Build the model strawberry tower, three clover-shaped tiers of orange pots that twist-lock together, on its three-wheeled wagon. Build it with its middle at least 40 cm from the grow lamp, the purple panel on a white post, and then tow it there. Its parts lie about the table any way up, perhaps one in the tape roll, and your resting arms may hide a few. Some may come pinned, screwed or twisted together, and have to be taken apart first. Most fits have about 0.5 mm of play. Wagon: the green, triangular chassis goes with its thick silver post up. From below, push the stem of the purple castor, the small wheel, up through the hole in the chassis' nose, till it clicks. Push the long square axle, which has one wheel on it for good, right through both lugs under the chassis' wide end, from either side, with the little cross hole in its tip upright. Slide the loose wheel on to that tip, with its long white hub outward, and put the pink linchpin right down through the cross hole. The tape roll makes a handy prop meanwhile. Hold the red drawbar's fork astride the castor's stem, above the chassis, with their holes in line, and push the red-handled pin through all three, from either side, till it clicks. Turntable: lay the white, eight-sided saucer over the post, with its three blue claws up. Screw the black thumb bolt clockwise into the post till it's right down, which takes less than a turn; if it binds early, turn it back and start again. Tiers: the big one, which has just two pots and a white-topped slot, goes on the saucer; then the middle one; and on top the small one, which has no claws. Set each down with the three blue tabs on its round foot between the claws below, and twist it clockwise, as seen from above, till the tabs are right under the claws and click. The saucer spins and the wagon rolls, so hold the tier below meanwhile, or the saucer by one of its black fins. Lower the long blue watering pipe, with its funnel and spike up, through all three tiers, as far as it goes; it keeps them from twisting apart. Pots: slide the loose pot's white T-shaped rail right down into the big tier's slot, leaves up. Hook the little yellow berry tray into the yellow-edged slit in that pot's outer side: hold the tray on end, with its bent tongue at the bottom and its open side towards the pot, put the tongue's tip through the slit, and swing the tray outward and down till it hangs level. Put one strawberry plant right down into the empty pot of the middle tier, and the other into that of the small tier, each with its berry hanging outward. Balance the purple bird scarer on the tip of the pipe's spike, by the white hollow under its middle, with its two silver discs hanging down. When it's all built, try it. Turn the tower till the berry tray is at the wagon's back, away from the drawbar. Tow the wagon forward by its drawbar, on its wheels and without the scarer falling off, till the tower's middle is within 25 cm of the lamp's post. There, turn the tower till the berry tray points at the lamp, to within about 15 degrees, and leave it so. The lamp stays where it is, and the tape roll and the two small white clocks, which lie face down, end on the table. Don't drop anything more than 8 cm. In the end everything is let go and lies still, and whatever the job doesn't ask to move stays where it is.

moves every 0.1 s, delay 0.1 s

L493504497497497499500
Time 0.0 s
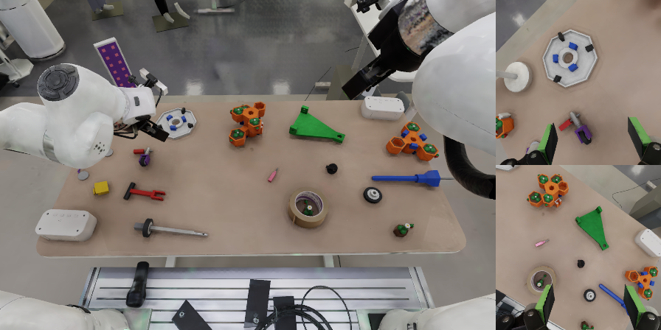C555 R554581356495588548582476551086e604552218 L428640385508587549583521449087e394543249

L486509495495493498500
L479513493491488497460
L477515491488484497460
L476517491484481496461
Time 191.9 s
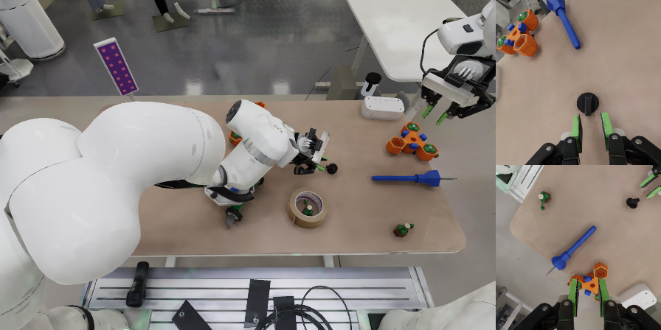C555 R604609358500600500435499576028e618547239 L555666367576565498466538414028e441566291

hold
hold
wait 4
L504503500505500503500
L508506500509500507500
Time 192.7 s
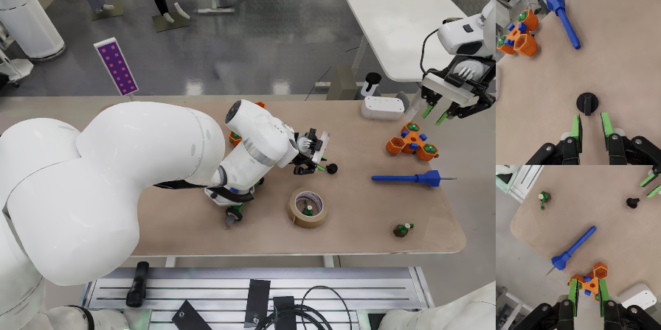C555 R604609358500600500435499576028e618547239 L555666367576565500466539415028e442567290

L513509500509500507500
L513509502507500505500
L508508505505500504500
L504504503503500503500
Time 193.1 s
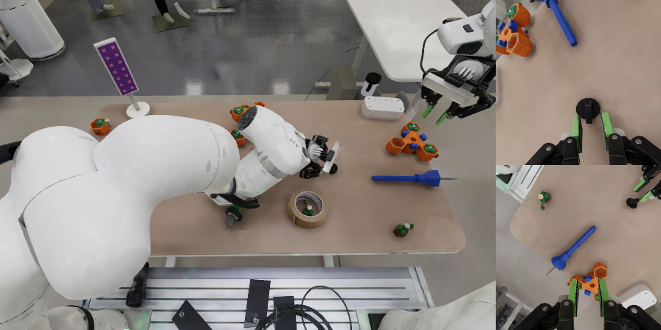C555 R604609358500600500435499576028e618547239 L559669367570571508462546419028e446569288

L505503501
L504505502
L506507502
L507506502
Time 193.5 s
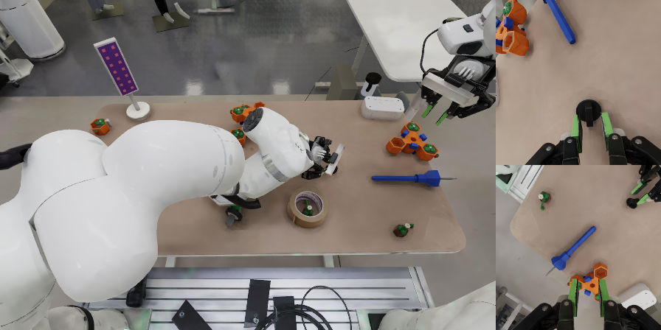C555 R604609358500600500435499576028e618547239 L561671367569572508462546420028e448570288

L507505502
L504503502
L502501501
hold
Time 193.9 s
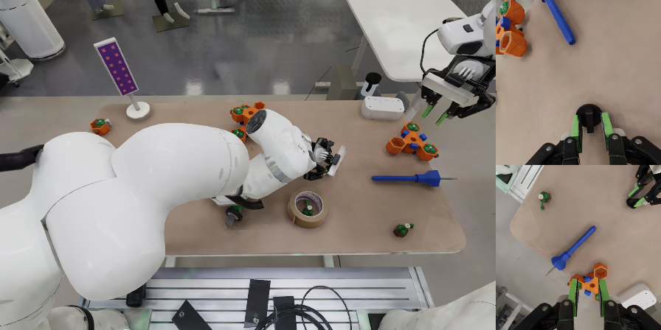C555 R604609358500600500435499576028e618547239 L562672367569572508462546420028e449572289

hold
L501500500500500499472
L501500500500500499472
L500501500500500500474
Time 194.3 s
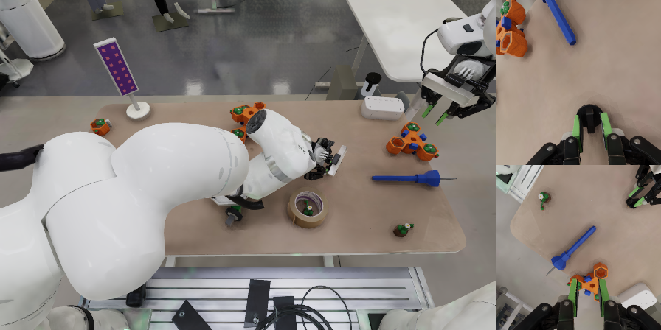C555 R604609358500600500435499576028e618547239 L562672367570571508462546420017e449572289

L500501500500500500483
L500501500500500500492
L500501500500500500492
L500501500500500500492
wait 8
L500485500
L500469500499500500492
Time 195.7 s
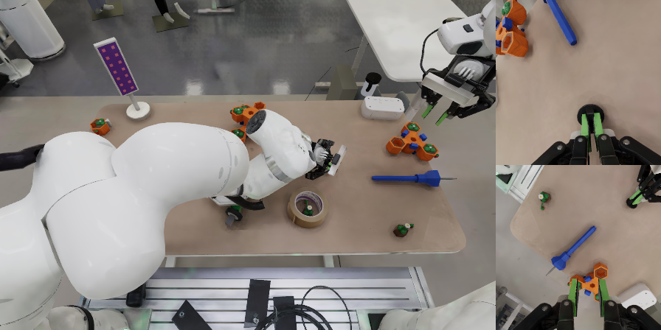C555 R604609358500600500435499576028e618547239 L563671367570571509462546420008e448570288

L489458497490493500492
L478461493481486501492
L467476491477482503492
L467481490476481503492
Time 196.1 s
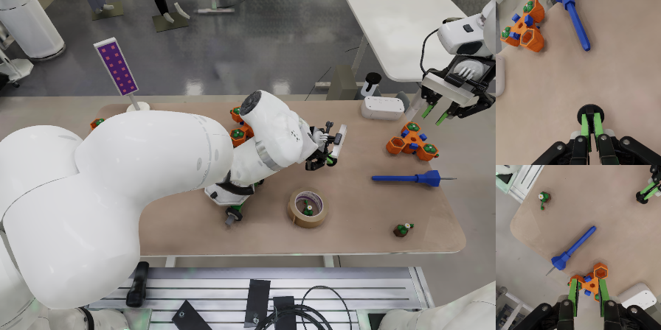C555 R604609358500600500435499576028e618547239 L556657366568573504478526406008e441563285

L466487490476480503492
L467488491476479504492
L469490491477478506492
L470491490477477507492
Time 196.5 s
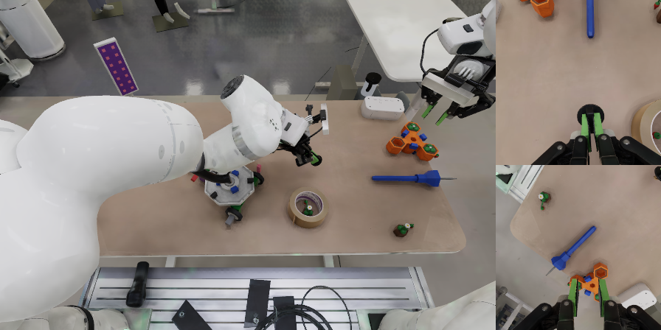C555 R604609358500600500435499576028e618547239 L543654363563578498508491401008e434557282

L470491491478476507492
L470491492479476508492
L471492492480475509492
L473492492480474510492
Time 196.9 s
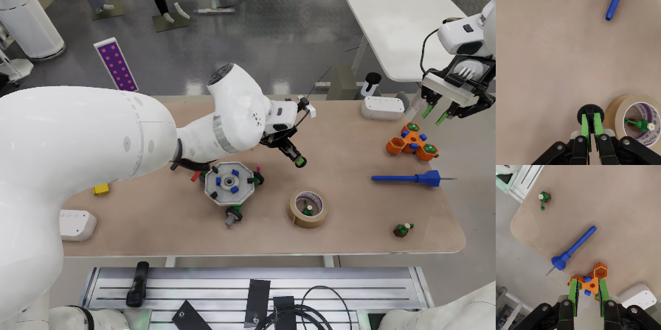C555 R604609358500600500435499576028e618547239 L531652360555583494545465418008e427553279

L473492492481473510492
L472491492482473511492
L472491492484472511492
L472492492486471512492
